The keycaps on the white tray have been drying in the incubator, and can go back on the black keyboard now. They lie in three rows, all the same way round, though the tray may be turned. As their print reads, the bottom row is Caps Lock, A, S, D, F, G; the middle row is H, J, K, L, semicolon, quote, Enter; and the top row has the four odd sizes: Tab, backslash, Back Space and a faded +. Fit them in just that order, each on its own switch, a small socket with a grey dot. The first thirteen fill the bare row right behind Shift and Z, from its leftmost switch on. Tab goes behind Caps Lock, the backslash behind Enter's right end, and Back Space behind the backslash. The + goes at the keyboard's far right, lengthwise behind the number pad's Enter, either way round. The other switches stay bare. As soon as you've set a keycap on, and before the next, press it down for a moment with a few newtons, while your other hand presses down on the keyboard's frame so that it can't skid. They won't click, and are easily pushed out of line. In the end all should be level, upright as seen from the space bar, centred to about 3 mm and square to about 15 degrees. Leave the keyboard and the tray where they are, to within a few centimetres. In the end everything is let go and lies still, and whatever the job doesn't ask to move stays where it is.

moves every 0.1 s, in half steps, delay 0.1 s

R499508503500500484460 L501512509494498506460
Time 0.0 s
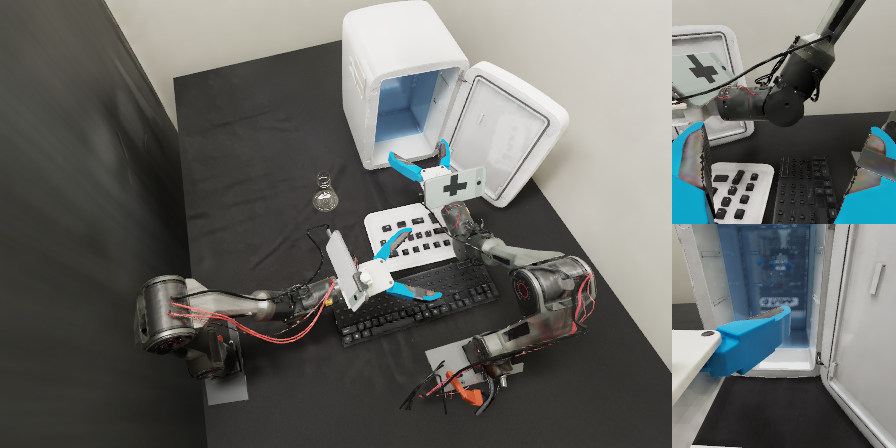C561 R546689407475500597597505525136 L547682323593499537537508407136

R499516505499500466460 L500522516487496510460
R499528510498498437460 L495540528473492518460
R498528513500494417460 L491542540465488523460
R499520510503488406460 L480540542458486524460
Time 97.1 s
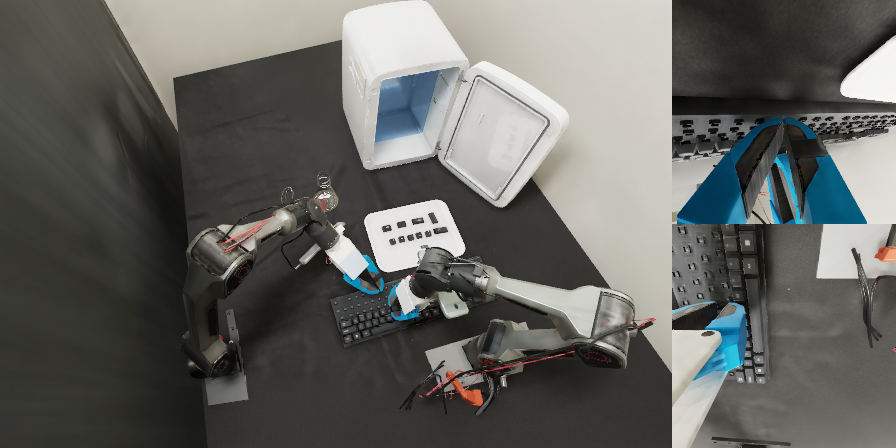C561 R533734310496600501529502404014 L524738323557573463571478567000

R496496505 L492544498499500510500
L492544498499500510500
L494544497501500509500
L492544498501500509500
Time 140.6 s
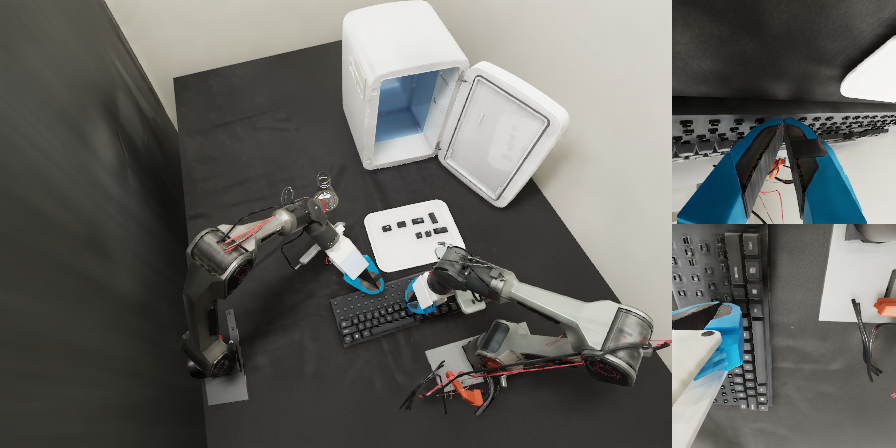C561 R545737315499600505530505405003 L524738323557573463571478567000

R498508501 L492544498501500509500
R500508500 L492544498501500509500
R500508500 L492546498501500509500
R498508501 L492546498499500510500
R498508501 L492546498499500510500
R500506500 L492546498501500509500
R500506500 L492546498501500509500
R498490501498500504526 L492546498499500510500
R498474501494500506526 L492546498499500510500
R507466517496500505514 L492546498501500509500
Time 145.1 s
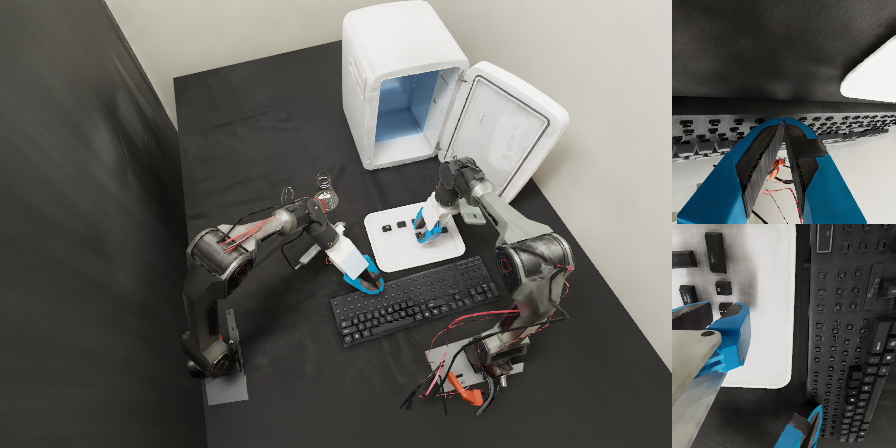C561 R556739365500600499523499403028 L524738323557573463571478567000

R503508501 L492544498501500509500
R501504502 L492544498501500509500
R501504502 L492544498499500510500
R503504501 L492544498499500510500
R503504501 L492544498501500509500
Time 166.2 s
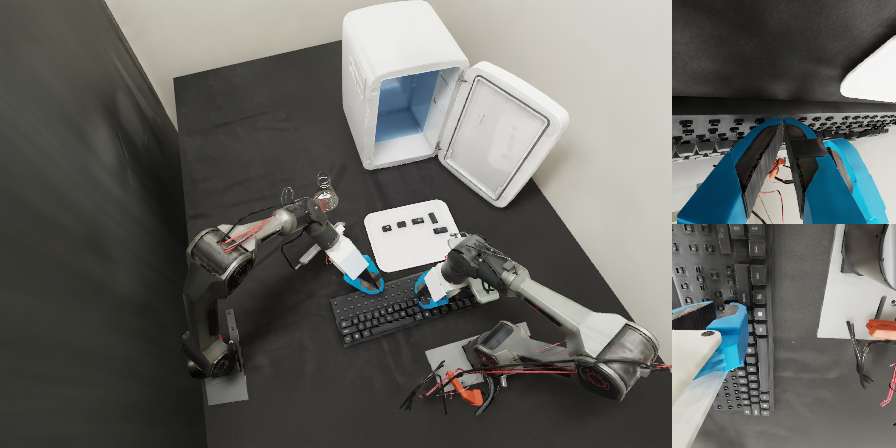C561 R552736317499600501530501405019 L524738323557573463571478567000

R506500494 L492544498499500510500
R502500496 L492544498501500509500
L492544498501500509500
L492544498501500509500
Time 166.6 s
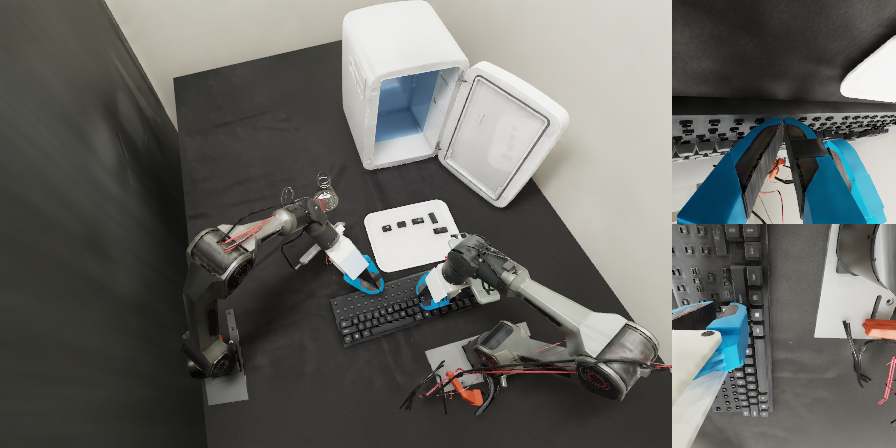C561 R553736317499600500529500404019 L524738323557573463571478567000

L492544498499500510500
R506500506505500501487 L492546498499500510500
R509502508513500502487 L492544498501500509500
R508504509511500503500 L492544498501500509500
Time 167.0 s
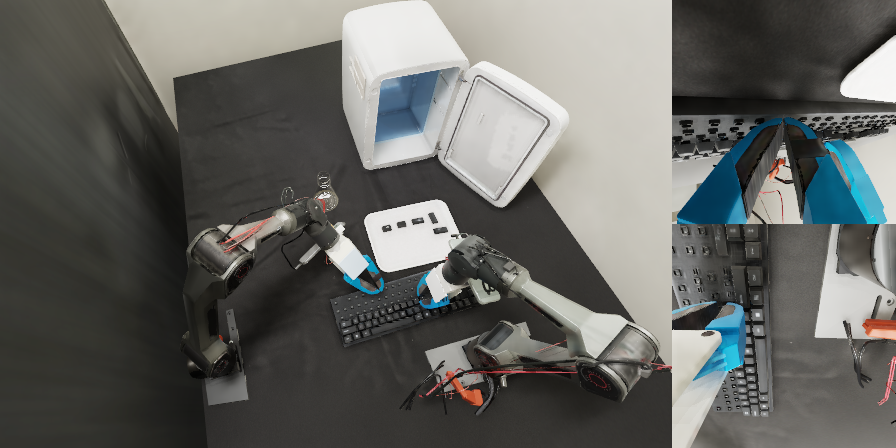C561 R553735317499600502530503405004 L524738323557573463571478567000

R505512504505500501500 L492544498501500509500
R501518502 L492546498499500510500
R498516501 L492546498499500510500
R500518500 L492544498501500509500
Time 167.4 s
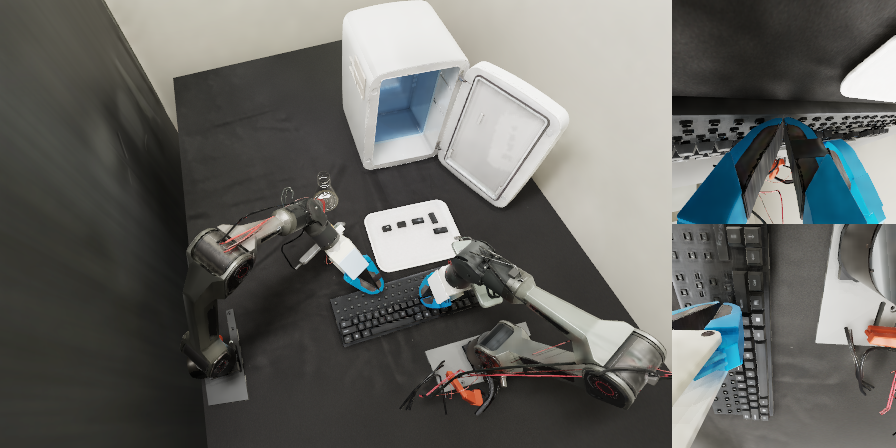C561 R554737317499600505530505405003 L524738323557573463571478567000

R500518500 L492544498501500509500
R500516500 L492544498501500509500
R500512500 L492544498499500510500
R500512500 L492544498499500510500
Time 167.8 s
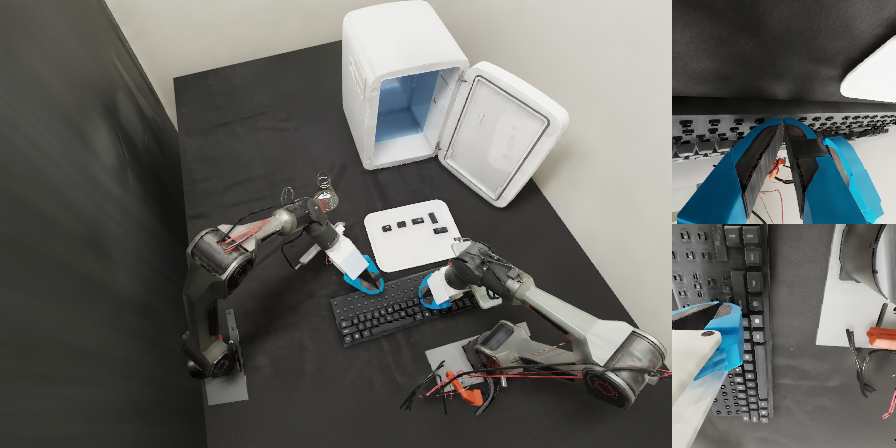C561 R554737318499600505530505405003 L524738323557573463571478567000

R500512500 L492544498499500510500
R500512500 L492544498501500509500
R500512500 L492544498501500509500
R501512502 L492544498501500509500
R501512502 L492546498499500510500
R500492500499500503522 L492546498499500510500
R500474500500500507522 L492546498501500509500
R510464517501500506512 L492544498501500509500
R517458537504502507500 L492546498499500510500
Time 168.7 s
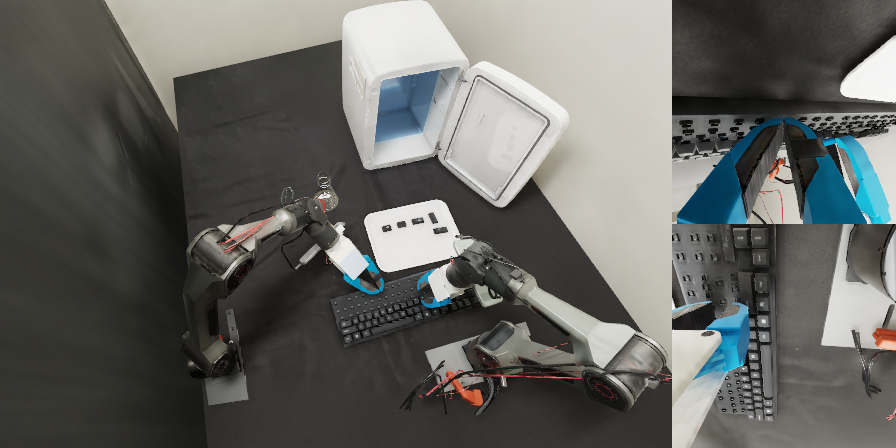C561 R555735319497600506529507405024 L524738323557573463571478567000

R520466583501504502500 L492544498499500510500
R527478614495506499500 L492544498501500509500
R532490632494506497500 L491544496501500509500
R536498634492506498500 L492544498501500509500
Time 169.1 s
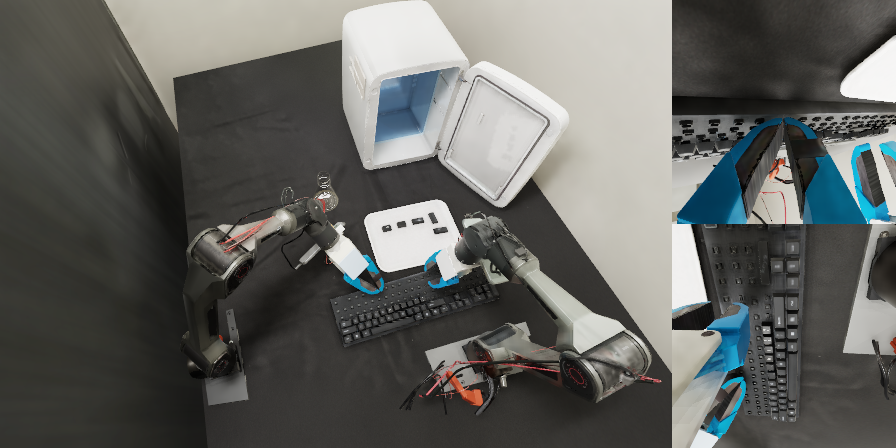C561 R560731336499600505525505403024 L524738323557573463571478567000

R535498637497506499500 L492544498499500510500
R536496641501508502500 L492544498499500510500
R531500625502508503500 L492542498501500509500
R529504610502506503500 L492542498501500509500
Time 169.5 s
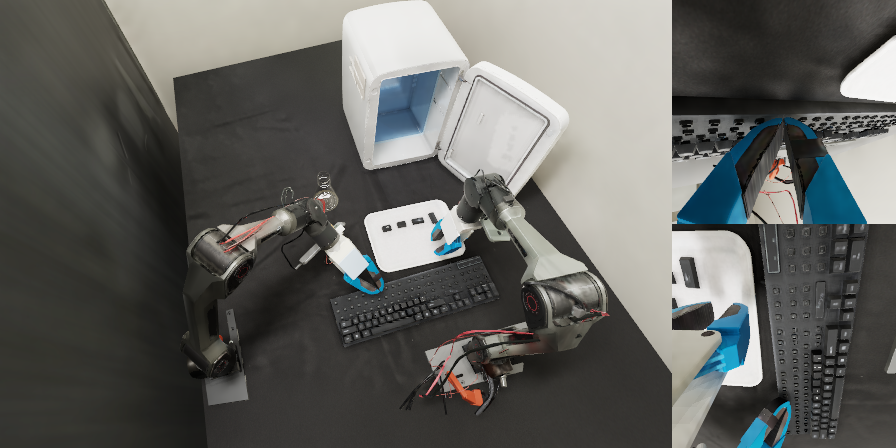C561 R567732359501600504520503402024 L524738323557573463571478567000

R519510577 L492542498501500509500
R510516552499502503500 L492542498501500509500
R502510527 L492542498501500509500
R497502515 L492542498499500510500
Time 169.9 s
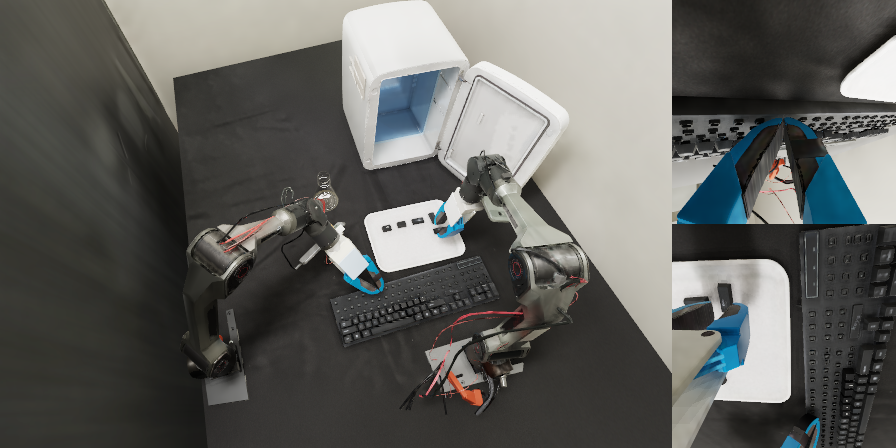C561 R570735368501600503519502402024 L524738323557573463571478567000

R496496509 L492542498499500510500
R496494509 L492542498501500509500
R495496507 L492542498501500509500
R495496507 L492542498501500509500
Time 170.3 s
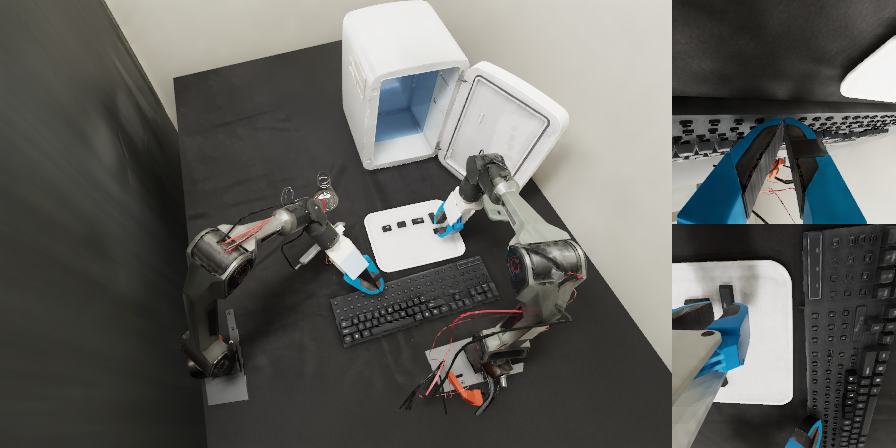C561 R570735369501600503519503402024 L524738323557573463571478567000

R496496505 L492542498501500509500
R498498504 L492542498501500509500
L492542498499500510500
L492542498499500510500
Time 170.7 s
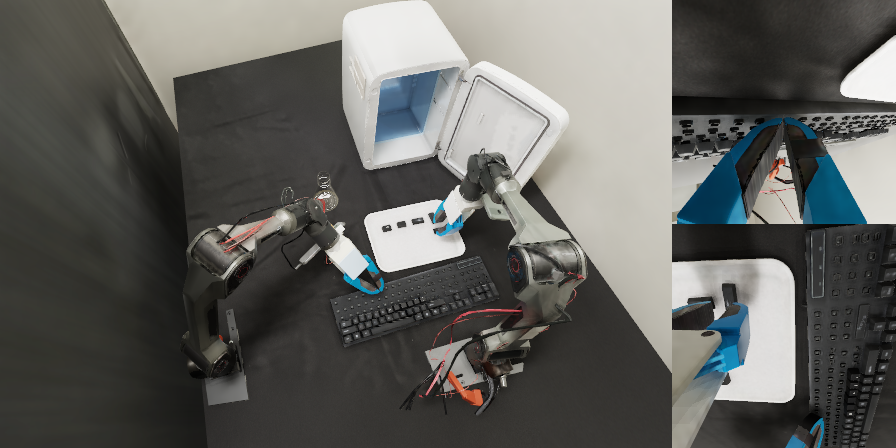C561 R570735369499600503519503402024 L524738323557573463571478567000

L492542498501500509500
R505508501497500499500 L492542498501500509500
R511516503 L492542498501500509500
R513520502 L492542498501500509500
R513518502497500499500 L492542498501500509500
